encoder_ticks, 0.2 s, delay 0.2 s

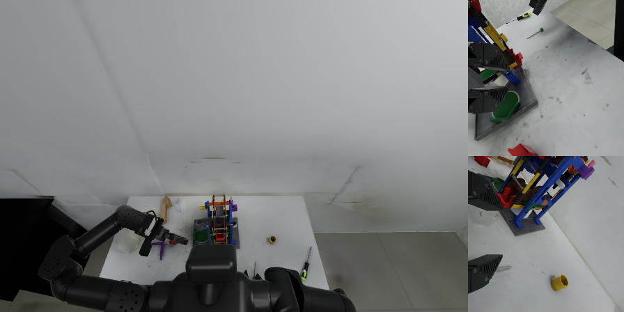R joints 17 -67 94 -134 -8 -59 -76, 131 -169 106, 87 20 -44, -11 -80 -59, 71. L joints -102 81 -101 -122 -54 -64 -3, 283 173 149, -3 -68 -74, 51 63 -59, 27. Camera -91 -56 1232, 67 -3 -74, -2 -100 2
2241,1286,3119,525,1957,1378,1182,71,888,2974,899,659,1431,1323,2013,27

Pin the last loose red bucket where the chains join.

2343,1312,3019,575,2019,1540,1113,72,870,2836,908,747,1463,1197,1886,27
